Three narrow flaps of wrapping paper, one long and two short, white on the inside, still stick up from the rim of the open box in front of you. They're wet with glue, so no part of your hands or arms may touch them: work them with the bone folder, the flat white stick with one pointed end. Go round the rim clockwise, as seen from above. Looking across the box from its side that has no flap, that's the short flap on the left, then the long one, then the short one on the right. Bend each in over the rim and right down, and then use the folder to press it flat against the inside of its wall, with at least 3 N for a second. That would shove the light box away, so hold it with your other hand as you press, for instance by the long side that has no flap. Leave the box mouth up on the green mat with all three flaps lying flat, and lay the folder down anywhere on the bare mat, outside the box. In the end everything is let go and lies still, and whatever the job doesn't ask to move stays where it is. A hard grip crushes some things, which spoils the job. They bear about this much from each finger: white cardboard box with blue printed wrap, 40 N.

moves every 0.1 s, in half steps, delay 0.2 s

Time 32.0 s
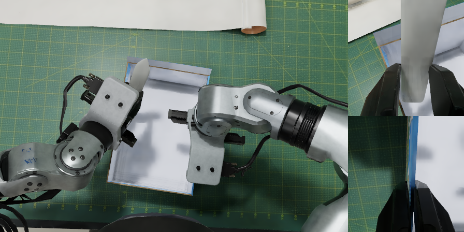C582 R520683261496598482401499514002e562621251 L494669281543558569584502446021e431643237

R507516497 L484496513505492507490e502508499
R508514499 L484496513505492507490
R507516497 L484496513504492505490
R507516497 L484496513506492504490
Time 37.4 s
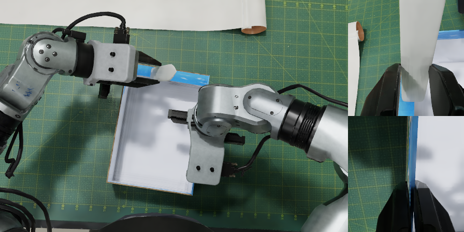C582 R520683261496598482401499514002e562621251 L504664286588548497487517402021e439643246

R507516497 L508510494
R507514497 L507510495
R507514497 L507508497
R507516497 L508506494
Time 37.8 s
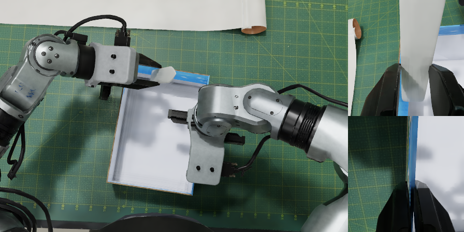C582 R520683261496598482401499514002e562621251 L504667286588548496487517402021e439645246

R507516497 L509502496501506497490
R507514497 L508500499501506497490
R507514497 L509498501499506498490
R507516497 L510494504
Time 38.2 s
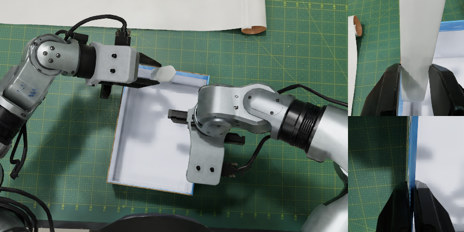C582 R520683261496598482401499514002e562621251 L504668286588548496487517402021e440645246

R507516497 L509492507
R507514497 L509492511
R507514497 L511492511
R507516497 L510490513506500498490
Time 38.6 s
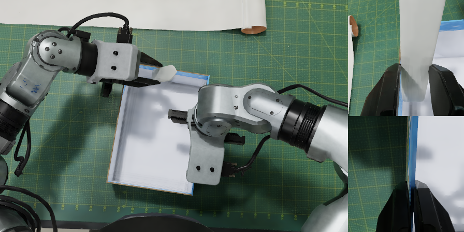C582 R520683261496598482401499514002e562621251 L504669286588548493484515402021e441646247

R507516497 L508490514506500498490
R507516497 L508490514507498497490
R507516497 L507490512507498497490
R508514494 L506488510507498497490
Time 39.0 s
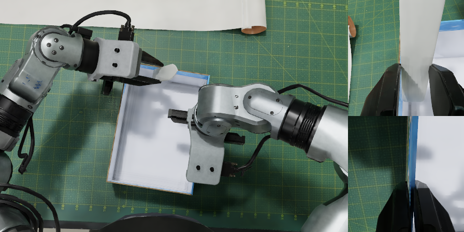C582 R520683261496598483401499515002e562621251 L505669287588548491483514402021e443646248

R508514494 L506488510506498498490
R508516494 L506488510506498498490
R508516494 L506490510506498498490
R508514494 L506488510506498498490
R508514494 L506488510506498498490
R508514492 L506488510506498498490
R508516494 L506488508506498498490
R508516492 L506490508506498498490
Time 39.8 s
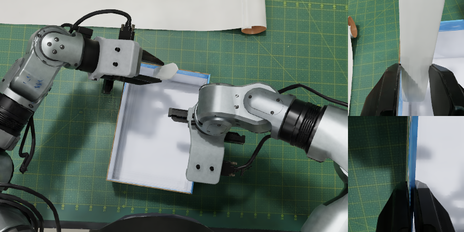C582 R520683261496598483401498515002e562621251 L505669287588548491483514403021e442646248

R508514492 L506488508506498498490
R508514492 L506488510506498498490
R508516492 L506488508506498498490
R508516494 L506490508506498498490
R508514494 L506488508506498498490
R508514492 L506488508506498498490
R508514492 L506490508506498498490
R508514492 L503490497506498498490
R508516494 L498492484506498498490
R508512494 L500472478
R508508492 L507452475503504497490
R508506492498500496530 L502432480502508504490
R508504492498500496530 L490424487503508512490
